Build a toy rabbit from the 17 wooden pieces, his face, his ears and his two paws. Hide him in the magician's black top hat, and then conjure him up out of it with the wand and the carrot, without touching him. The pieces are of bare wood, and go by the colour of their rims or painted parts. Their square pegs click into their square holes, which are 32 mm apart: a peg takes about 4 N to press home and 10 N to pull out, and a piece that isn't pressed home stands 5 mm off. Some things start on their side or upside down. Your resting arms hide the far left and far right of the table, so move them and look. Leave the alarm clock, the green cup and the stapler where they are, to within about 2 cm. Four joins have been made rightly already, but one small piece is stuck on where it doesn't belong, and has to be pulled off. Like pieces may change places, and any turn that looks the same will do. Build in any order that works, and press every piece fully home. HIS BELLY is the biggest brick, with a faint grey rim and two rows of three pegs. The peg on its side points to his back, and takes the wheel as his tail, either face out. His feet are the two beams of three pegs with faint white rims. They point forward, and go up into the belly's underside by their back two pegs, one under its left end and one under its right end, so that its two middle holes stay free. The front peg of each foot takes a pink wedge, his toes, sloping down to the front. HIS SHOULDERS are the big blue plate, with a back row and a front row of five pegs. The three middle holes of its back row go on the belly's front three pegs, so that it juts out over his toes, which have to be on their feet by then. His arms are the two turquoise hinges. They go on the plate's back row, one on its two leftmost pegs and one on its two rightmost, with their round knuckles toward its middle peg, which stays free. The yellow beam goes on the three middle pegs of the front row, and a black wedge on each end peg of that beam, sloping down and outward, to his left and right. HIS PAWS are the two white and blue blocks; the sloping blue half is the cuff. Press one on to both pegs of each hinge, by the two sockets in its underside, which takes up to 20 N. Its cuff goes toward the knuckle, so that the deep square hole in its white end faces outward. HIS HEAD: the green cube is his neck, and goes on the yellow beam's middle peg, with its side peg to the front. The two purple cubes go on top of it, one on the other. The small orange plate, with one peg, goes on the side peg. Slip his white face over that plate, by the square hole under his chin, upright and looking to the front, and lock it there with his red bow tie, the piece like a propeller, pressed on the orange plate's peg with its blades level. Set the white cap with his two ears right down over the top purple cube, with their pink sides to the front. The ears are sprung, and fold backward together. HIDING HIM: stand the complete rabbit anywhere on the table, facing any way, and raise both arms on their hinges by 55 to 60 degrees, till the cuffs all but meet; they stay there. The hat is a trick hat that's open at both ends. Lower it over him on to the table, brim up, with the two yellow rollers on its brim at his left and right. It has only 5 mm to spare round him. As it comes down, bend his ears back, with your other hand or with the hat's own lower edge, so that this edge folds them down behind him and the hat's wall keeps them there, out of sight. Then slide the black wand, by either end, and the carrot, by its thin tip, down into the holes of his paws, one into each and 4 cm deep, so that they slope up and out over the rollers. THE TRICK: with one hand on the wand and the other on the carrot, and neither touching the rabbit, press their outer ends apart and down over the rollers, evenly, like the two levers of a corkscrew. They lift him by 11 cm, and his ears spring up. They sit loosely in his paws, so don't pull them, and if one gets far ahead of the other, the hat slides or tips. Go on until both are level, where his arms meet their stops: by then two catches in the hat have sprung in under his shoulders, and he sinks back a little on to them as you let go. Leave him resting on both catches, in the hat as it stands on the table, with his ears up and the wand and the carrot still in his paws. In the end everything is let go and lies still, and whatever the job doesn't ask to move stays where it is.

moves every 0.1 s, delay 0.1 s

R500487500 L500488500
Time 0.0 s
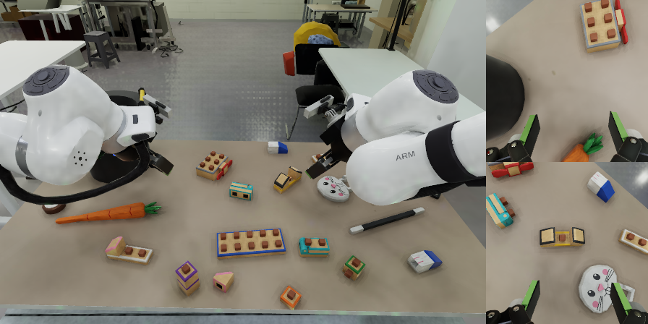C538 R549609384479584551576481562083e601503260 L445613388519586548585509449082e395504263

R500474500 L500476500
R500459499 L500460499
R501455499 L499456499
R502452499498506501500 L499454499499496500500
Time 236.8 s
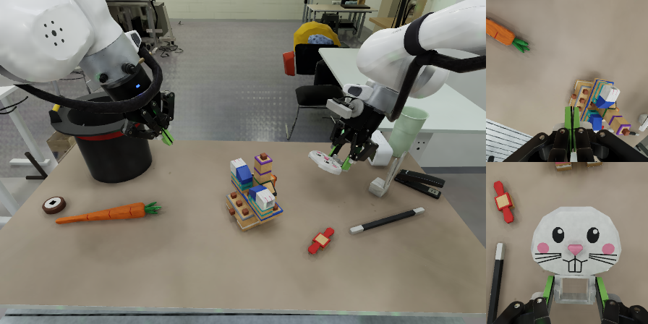C538 R564616395459589478462506592048e601510299 L463583373530593520556466576000e390505253

R486494497495499511490 L531511497501490495500
R484495495495499511490 L531511497500489494500
R484496495495499510490 L530512497500490495500
R485496496495499510490 L529514498501490495500
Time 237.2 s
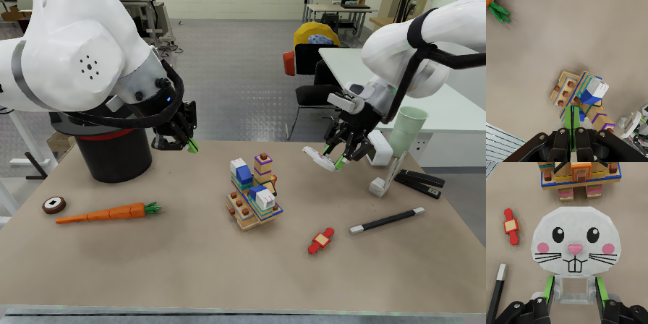C538 R558614393446579471459506591048e603512303 L476588371534591526541462583000e393505254

R485496495494499511490 L529515498500489494500
R485496495495499511490 L527516497500490494500
R485497496495500511490 L525519498500490494500
R484496495495500511490 L524522498500489494500
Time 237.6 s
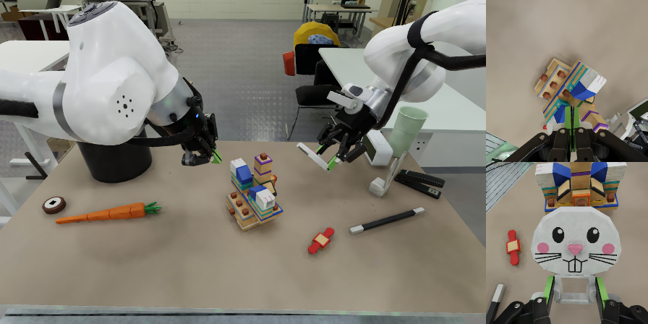C538 R551612391434567465457506590048e604514307 L488594370537588531524459588000e398504259

R485497495495499510490 L522523498500491494500
R485499496495499510490 L520525499500491494500
R484498495495499511490 L516527500500489493500
R485499495495500511490 L516528499500490494500
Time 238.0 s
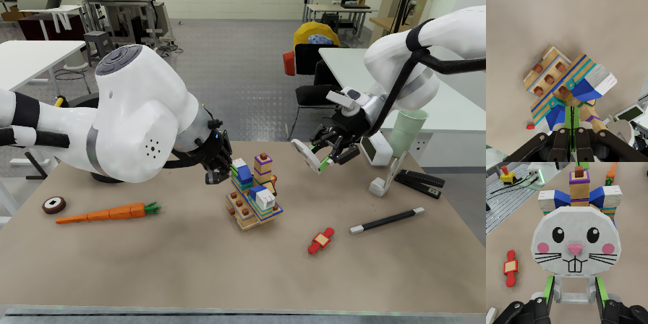C538 R544611388425552459455505589048e606517311 L496605369540584536506458591000e404504266

R485499495495500511490 L511530500500492495500
R484500495495499511490 L506531501500493495500
R485501496495499510490 L504531501500494496500
R483504495494500512490 L503517500500497498500
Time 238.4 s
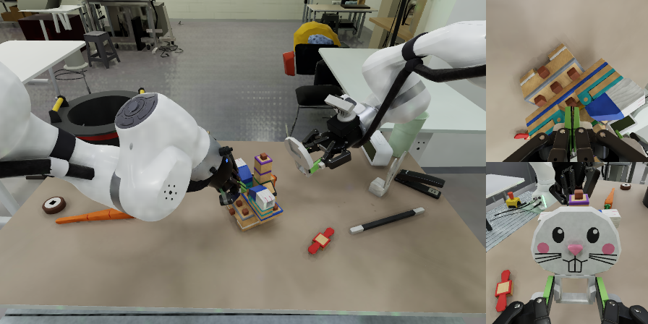C538 R537611386418536455454504588048e608522317 L500618369542582540493459591000e409505274

R480505493493500515490 L501501501
R479510493493500516490 L498495501
R482511495494500514490 L498499499
R488506497496500510490
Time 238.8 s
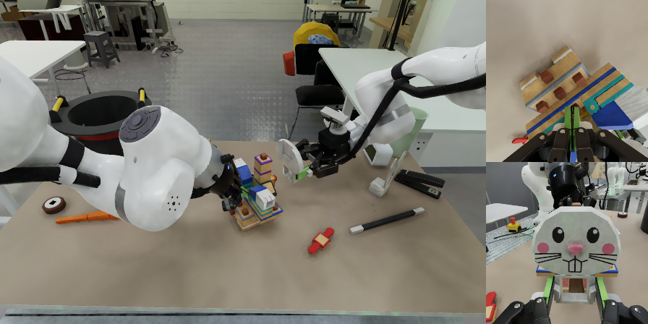C538 R529614383413513453453502588048e610528324 L500619369542581540493459591000e411506276

R491502496497500506490
R492500496498500503490
R491501495498499503490
R492503496499500503490
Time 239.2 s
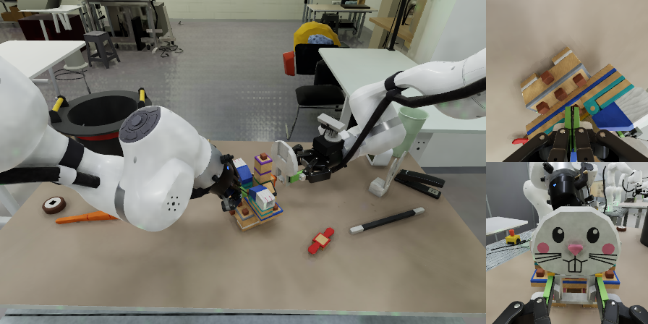C538 R525614381412505453453501588048e610532327 L500619369542581540493459591000e411506276

R494503497499500503490
R494502497498500502490
R493501496
R494503496499500502490
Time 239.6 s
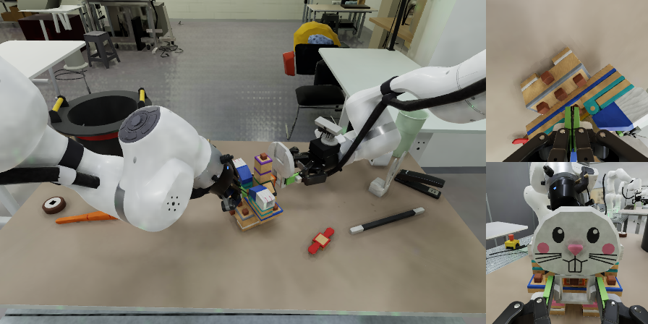C538 R522614380412500453453500588048e610533328 L500619369542581540493459591000e410506276

R497502498
R500503500
hold
hold
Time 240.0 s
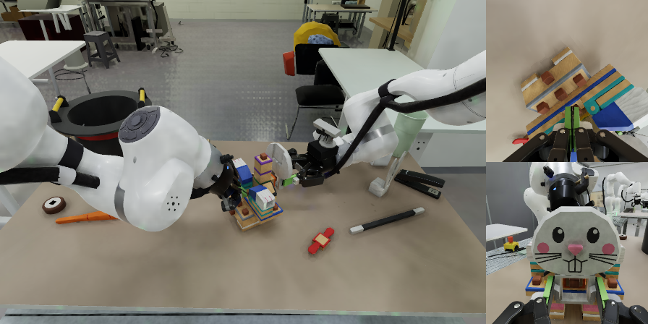C538 R521614380412499453453500588048e610534329 L500619369542581540493459591000e410506276

hold
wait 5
R500500499 L500503500
R499500499 L500506500
L501509500
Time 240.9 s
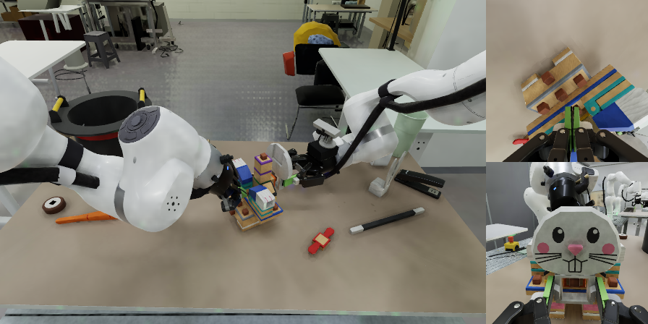C538 R521615379412499453453500588048e610534329 L500620369541582540493459591000e411506277

L501509501
R499500499 L500508499
R498500499 L499507498
R498499499 L499507497499501500500
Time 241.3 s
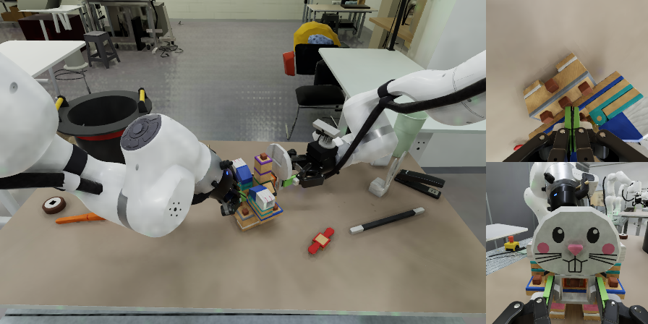C538 R521615379412499452452500588049e610534329 L499623368541582540493459591000e412506278

R498499499 L498508497
L498510496497500501500
R498500499 L498510496
R497499500 L498510496
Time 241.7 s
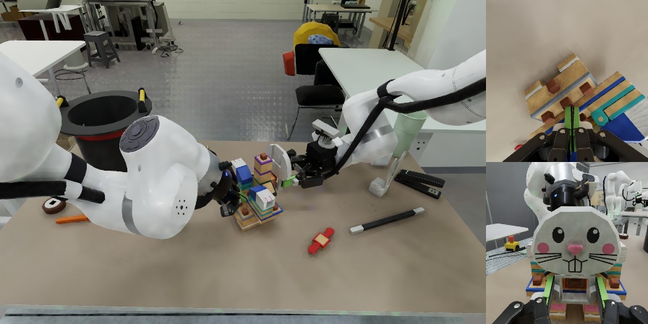C538 R521615379412499452452500588049e610534328 L499623368542582540493459591000e412506278

R497499499 L498510496
R497499499 L498509496
R498500499 L498509496
R497500499 L498510496
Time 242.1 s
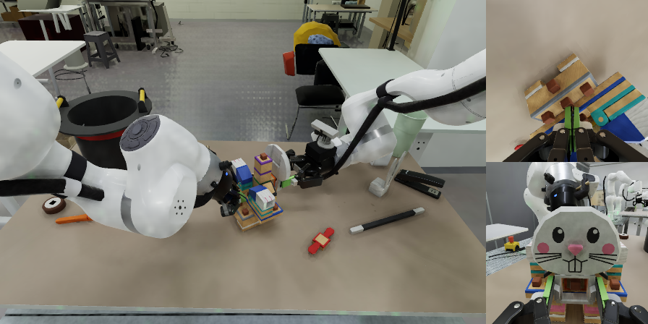C538 R520615378412499452452500588048e610534328 L499623368542582540493460591000e412506278

R497500499 L498510496
R496499499 L498509496
R496500498 L498509496
R495500498 L498510496
R496500498 L498510496
R496501498 L498509496
R496501498 L498509496
R496501498 L498510496
R496501498 L498510496
R496501498 L498509496
R497501498 L498509496
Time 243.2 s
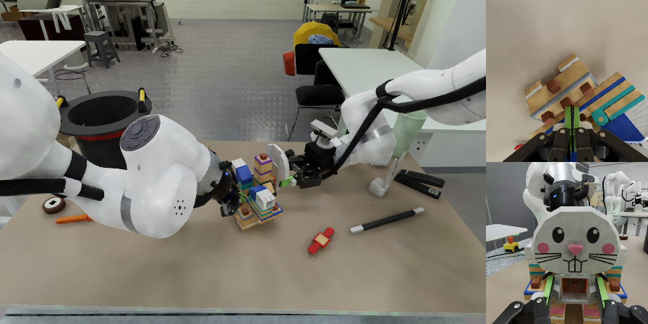C538 R519614378412499453453500588048e609533328 L499623368542582540493460591000e412506278

L498510496
R502501501 L498510496
R502501501 L498509496
L498510496
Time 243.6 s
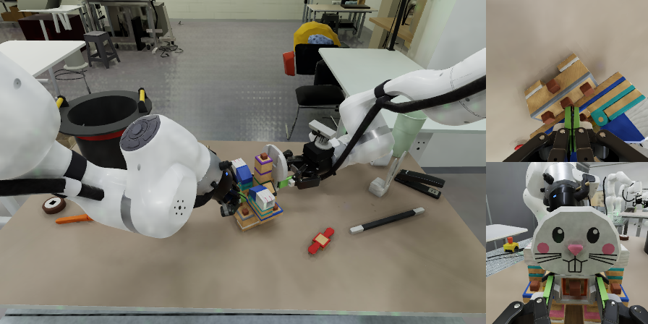C538 R518614378412499453453500588048e609533328 L499623368542582540493459591000e412506278

L498510496
L498509496
L498509496
R498501499500500498490 L498510496
R496501497 L497511496
R494501496 L497511496
R494501496 L497511496
R494501495 L497511496
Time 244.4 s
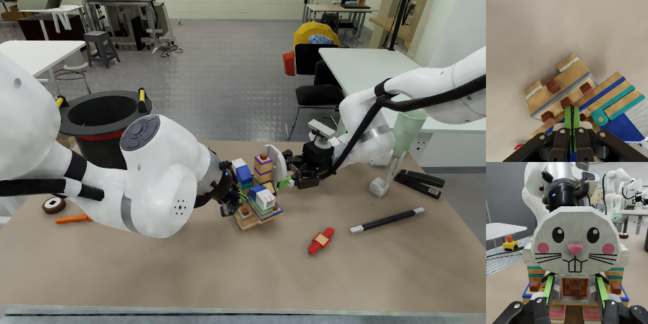C538 R518614377412500453453501588048e608532327 L499623368542582540493460591000e412506278

R493501495 L497511496
R493501494500499500490 L497511496
R493500494 L497511496
R495500495 L497511496
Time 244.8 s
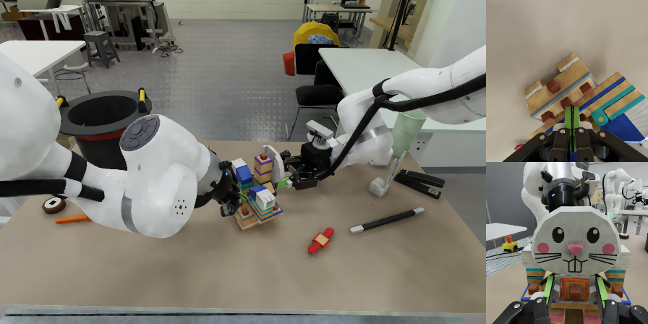C538 R516614377412500453453500588048e608532327 L499623368542582540493460591000e412506278

R495500495 L497511496
R497501497 L499506497499501501500
R498501498 L500503499500501500500
R498501498 L500502499
R499501499 L501500501
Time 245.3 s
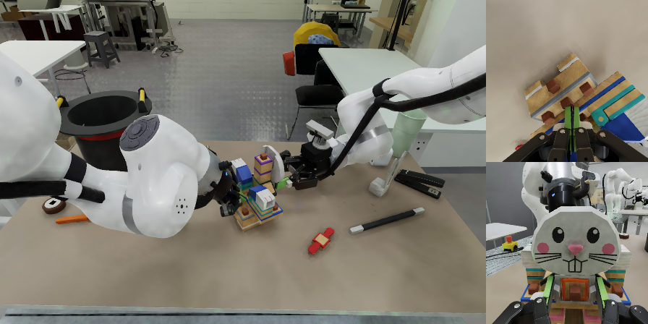C538 R516614377412500453453500588048e608532327 L499623368542582540493459591000e412506278

R500501500 L503497502501500499500
R500501500500500500490 L503497502
L501497501
L501496500
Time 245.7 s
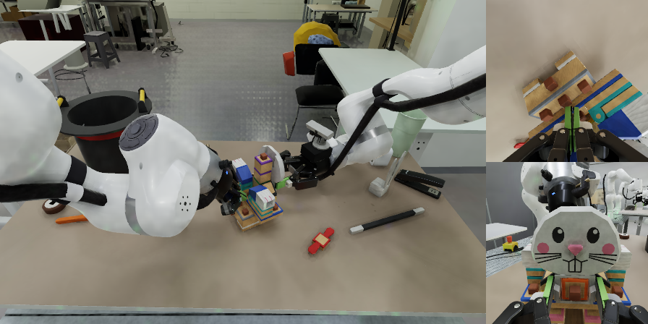C538 R517614377412500453453500588048e608532327 L500622369543581540493459591000e412506278

L501493501
L500493501
L499497500
hold
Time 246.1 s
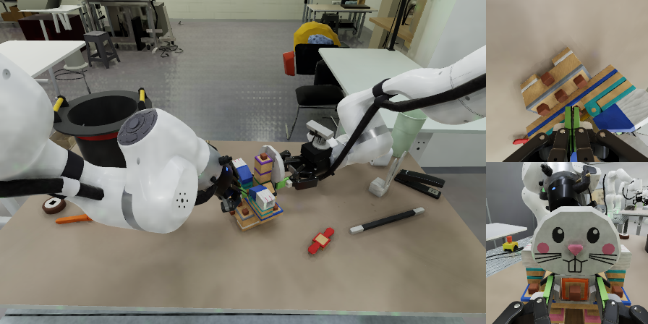C538 R517614377412500453453500588048e608532327 L500619369543581540493459591000e411506276

hold
hold
hold
L500488501
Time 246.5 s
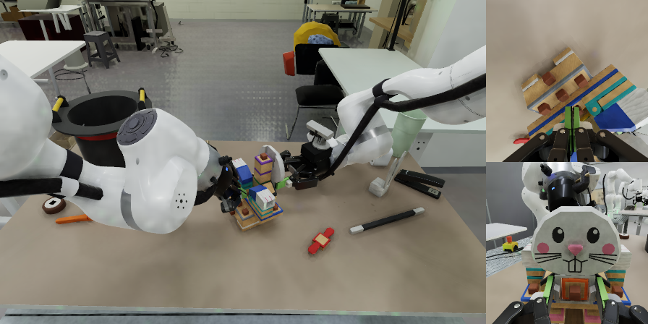C538 R517614377412500453453500588048e608532327 L500619369543581540493459591000e410505274

L500476501
R500500500500500500514 L494466500498500502500
R500500500500500500509 L490466498497500504500
R500500500500500500509 L490474500497499504500
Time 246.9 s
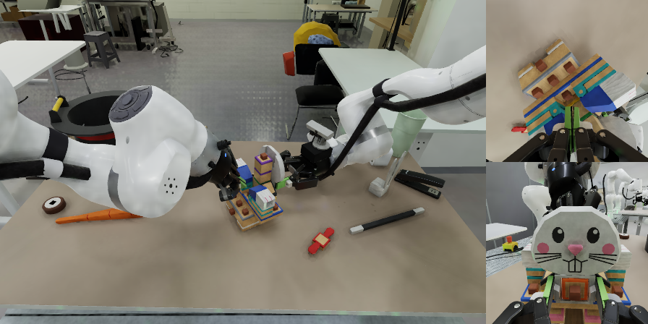C538 R517615377412501453453501588054e608532327 L498607369541582539494460591000e407504267

R500498499 L488477500497499504500
R499496500 L483476500497500504500
R500497500 L480472500497500504500
R507498504499500499500 L477475498496500504500
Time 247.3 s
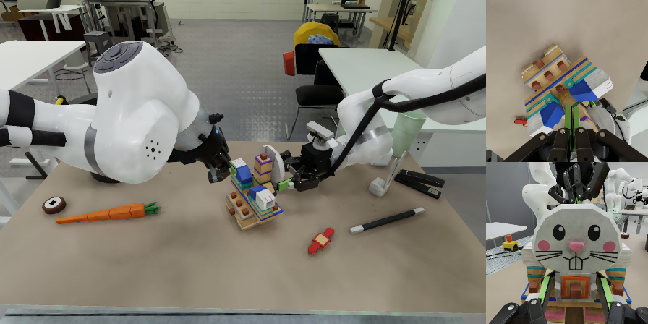C538 R517615377412501453453500588057e609532327 L491596369536586537495463593000e403504257

R515499509 L474481499496500505500
R519499510499500498500 L473482501497500504500
R513499505496500494492 L473482500497500504500
R507500501494500489492 L471486499497500504500
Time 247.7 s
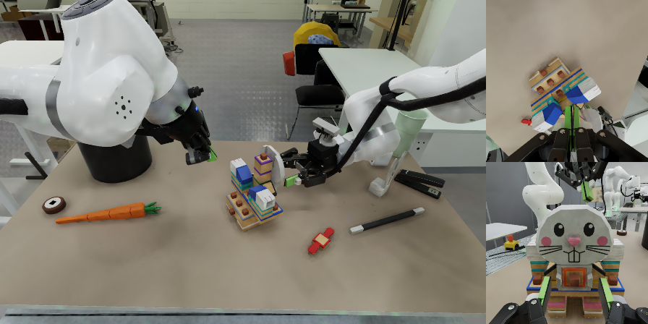C538 R523615380411503454454506588056e609531327 L480589369530590532497467594000e399505249

R504499500495500488494 L470487501497499504500
R505498498495501489500 L470488500497500504500
R506499495494502489500 L468489499496500504500
R505499494494502489500 L468490500497500504500
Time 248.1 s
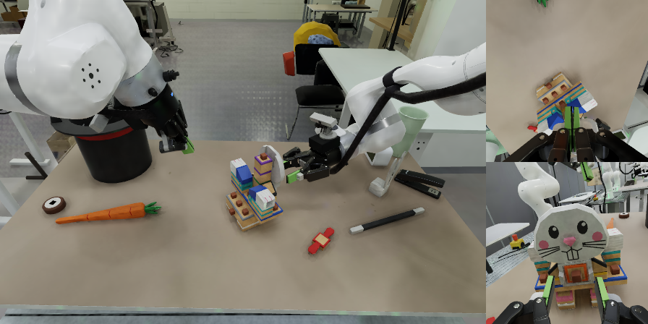C538 R525614379412513454457521588049e608527323 L466584370524593529497471596000e397507244

R503496494494502488500 L469491499497500504500
R503497494494503488500 L469493499497500504500
R503498494495503489500 L468493500497500504500
R504498493495503489500 L468496500497500504500
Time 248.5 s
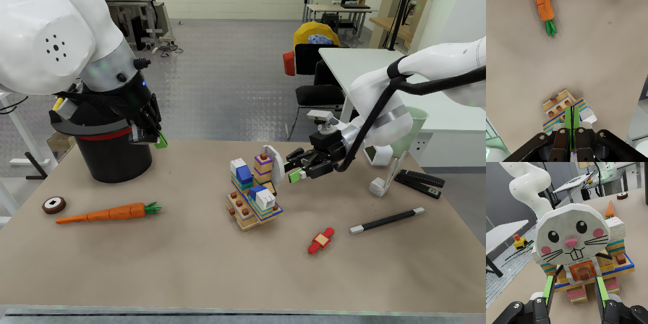C538 R526612378413523456464534587049e606522317 L454582370519595526498474597000e396507241

R503499493494503488500 L468499499496500504500
R503499493495503489500 L468500500497500504500
R503499493495504489500 L470506500497500504500
R504500493494504489500 L472513499497500504500
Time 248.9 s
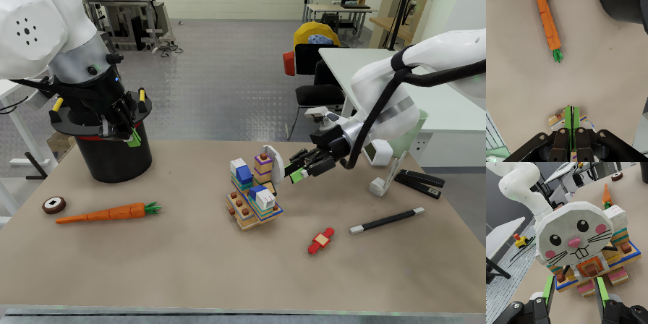C538 R527611375416534458477548585049e603516310 L439582370512597521499479598000e396508241

R504500493495504490500 L473516500497500503500
R502500496498502494500 L485509501
R503501495496504491500 L497502501
R505502492493507486500 L503499500
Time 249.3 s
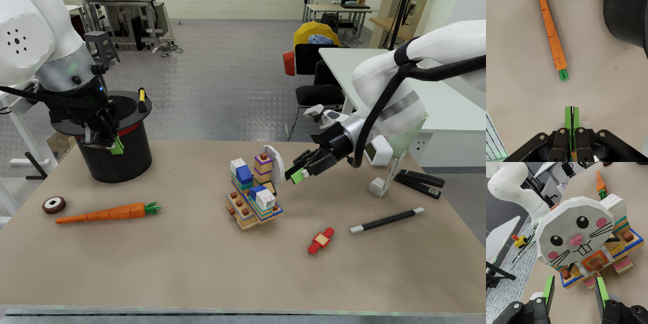C538 R528611373418540459486555582049e602513305 L432586370509598518499482598000e397508241

R506501489493508483500
R505500488493508484500
R505502490493509485500
R506503491493510485500
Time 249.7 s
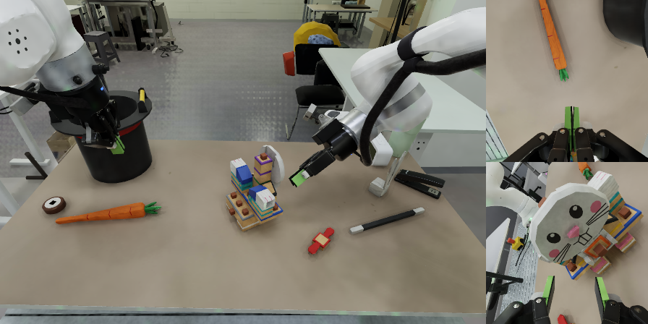C538 R530612369425555464513566574049e599508295 L432586370509598518499482598000e397508241

R504501493497505491500
R503501494498504492500
R504503495496507491500
R504502493496507490500
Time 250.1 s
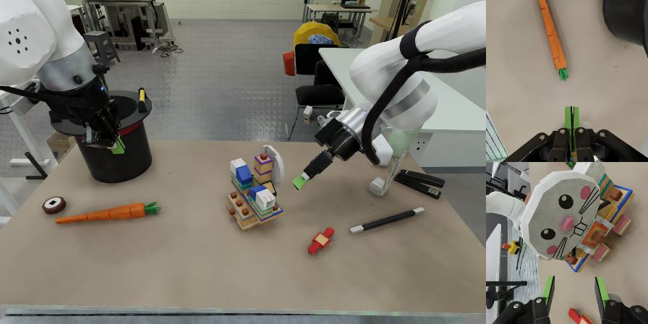C538 R532612367430564467529567568049e597506289 L432586370509598518499482598000e397508241

R502500492497507491500
R504502494497507490500
R504503494497508490500
R502501495498504494500
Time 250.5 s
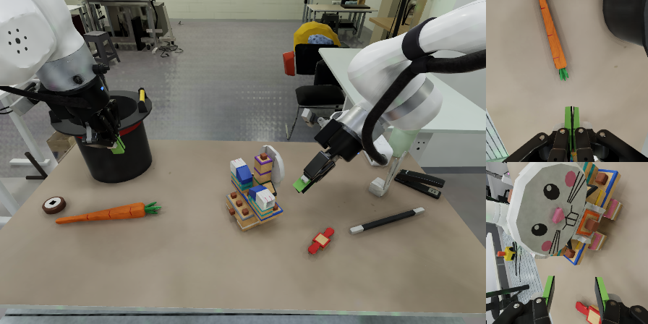C538 R533612364436571471545565560049e596505283 L432586370509598518499482598000e397508241

R501501498
R502502500
hold
hold
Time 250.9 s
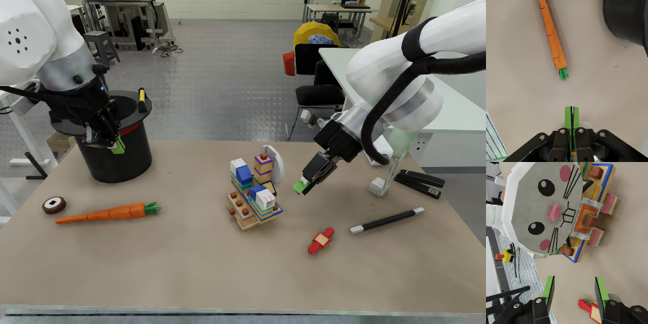C538 R533612363437572471547565560049e595504280 L432586370509598518499482598000e396508241

R503501496498505494500
R505502492496511488500
R505502489497514486500
R503502489497514486500
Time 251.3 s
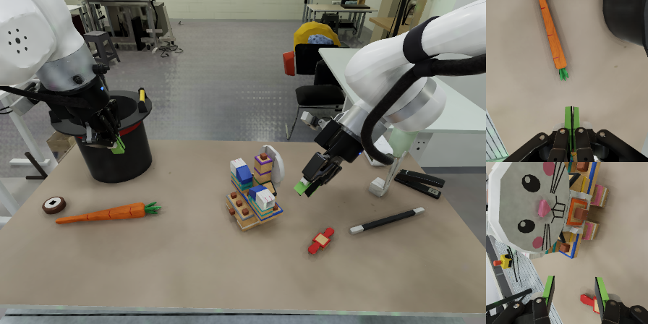C538 R534613361443579476562560550049e594503275 L432586370509598518499482598000e396508241

R506504491497514487500
R505504492497514487500
R505504490498514487500
R505504490498514487500
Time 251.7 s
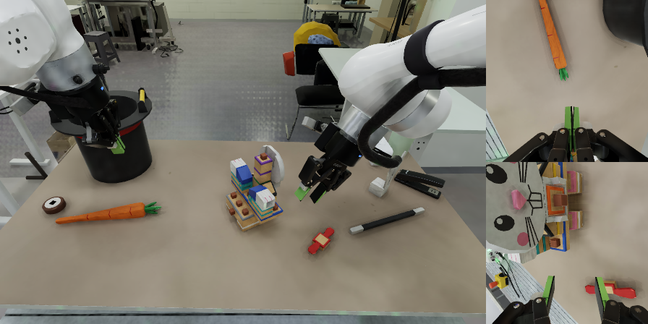C538 R537614357455587482581549531049e592503265 L432586370509598518499482598000e396508241

R506504491499515488500
R506504492499516488500
R506504491500516488500
R505504491500515489500
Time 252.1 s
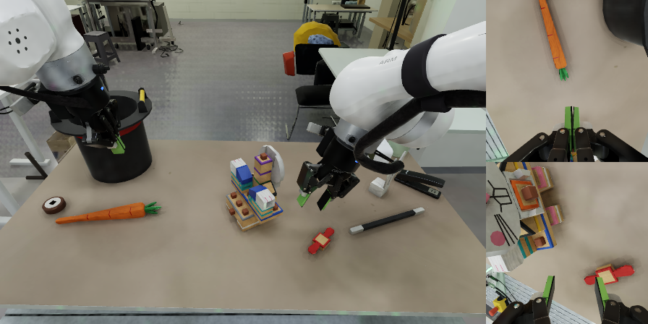C538 R538615354467594489594534510049e590504256 L432586370509598518499482598000e396508241

R506505491501516489500
R507506492501516489500
R506506492502516489500
R506506493503517490500
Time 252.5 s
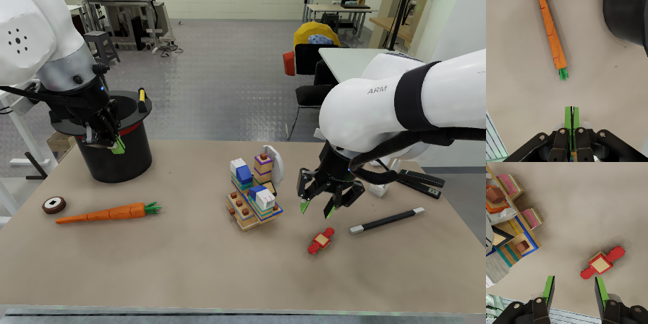C538 R540617350479598496597521490049e587505249 L432586370509598518499482598000e396508241

R506507493504517490500
R505508493504516490500e493506484
R505508494504516491500e493506486
R504508495504517492500
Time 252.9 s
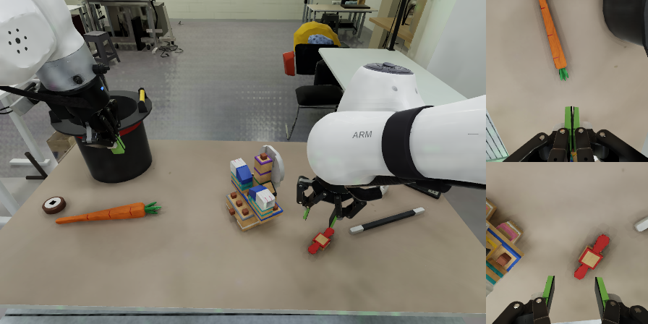C538 R542620347494600505593507464049e582509240 L432586370509598518499482598000e396508241

R505509494505517492500
R505508494506517491500
R505509495507517491500
R505509497507516492500
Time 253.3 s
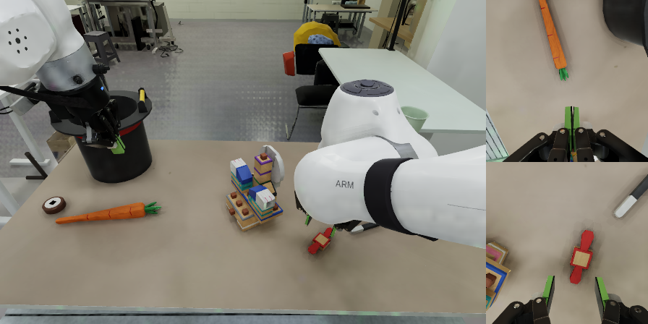C538 R544623344508599512581500441049e578512234 L432586370509598518499482598000e396508241

R503506499504509496500
R503505501502505498500
R502506503502505499500
R501508502503505498500
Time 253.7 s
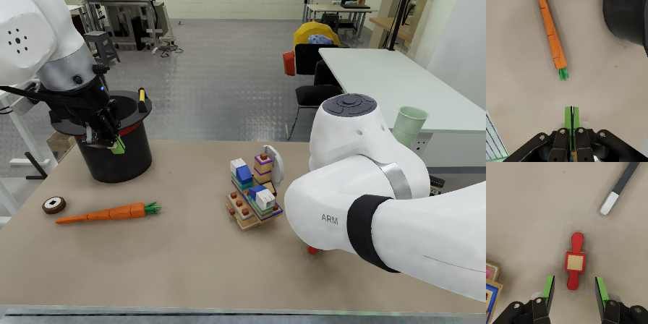C538 R545625344514598515574500433049e573515231 L432586370509598518499482598000e396508241

R501508501503505497500
R503507502503505497500
R502505502502503498500
R501503501
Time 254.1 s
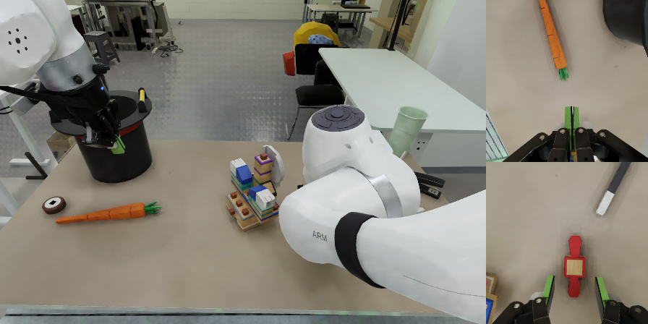C538 R545628344518597517570500429049e571516231 L432586370509598518499482598000e396508241

hold
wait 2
R503509503
R504517504
R504519504
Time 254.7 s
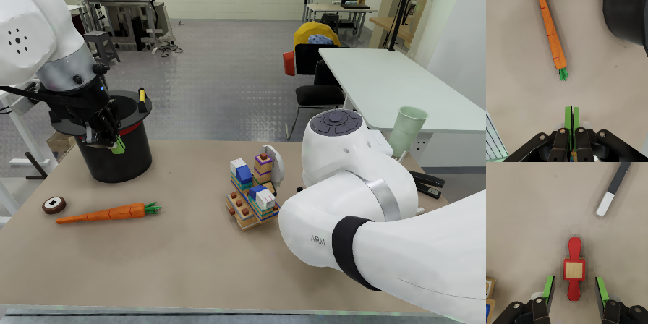C538 R546632345519597518570500428049e570515233 L432586370509598518499482598000e396508241

R502514504
R501508502
R501507501
R501505501
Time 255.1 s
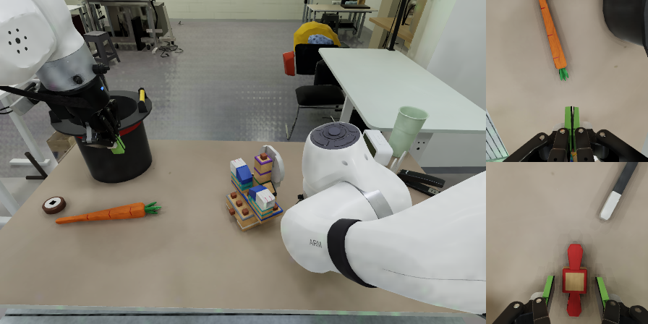C538 R547636346518597518570500428049e569514238 L432586370509598518499482598000e396508241

R501504501
R500502501500500500460
R500501500500500500460
R500501500500500500460
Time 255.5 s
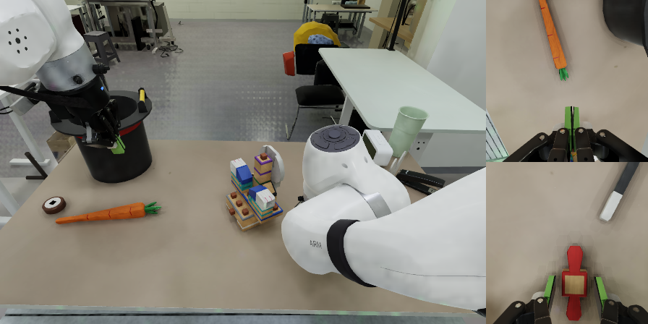C538 R547637346518597518570500428037e568514239 L432586370509598518499482598000e396508241

R500501500500500500463
R500501500500500500470
R500501500500500500470
R500501500500501500470
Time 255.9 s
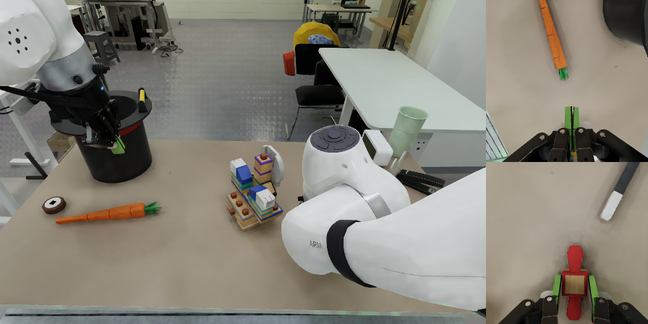C538 R547637346518597518570500428031e568514239 L432586370509598518499482598000e396508241

hold
hold
hold
hold
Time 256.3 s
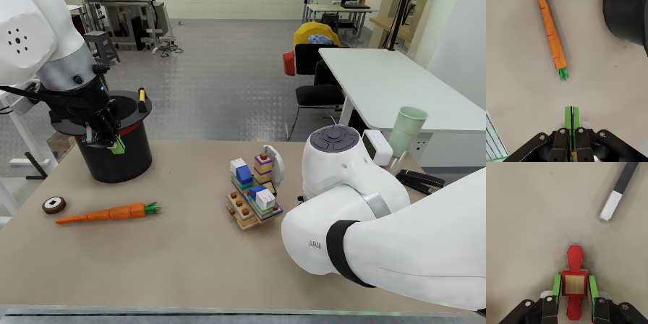C538 R547637346519597518569500428031e569514238 L432586370509598518499482598000e396508241

R500497500
R500493500
R500485500
R500479499
R500477499
R500477499
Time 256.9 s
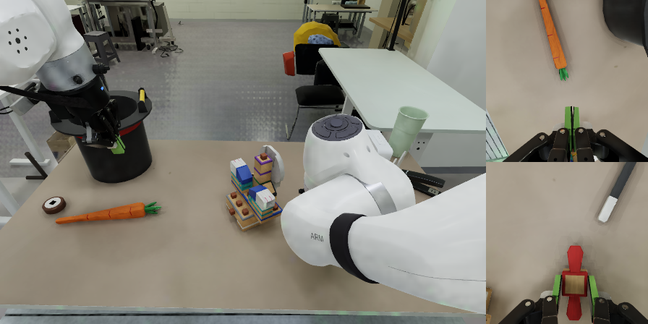C538 R547630347519597518569500427031e570515235 L432586370509598518499482598000e396508241

R500486499
R500494498
hold
hold
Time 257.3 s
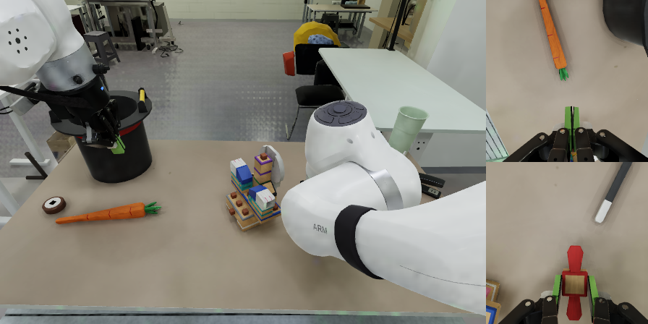C538 R547627346519597517569500427031e571516232 L432586370509598518499482598000e397507241

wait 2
R498494503497505505490 L510493501500505502500
R497490506493510511490 L521485502499509503500
R496489508491510512490 L529480503498511504500
R496492508492509510490 L529482503498511503500
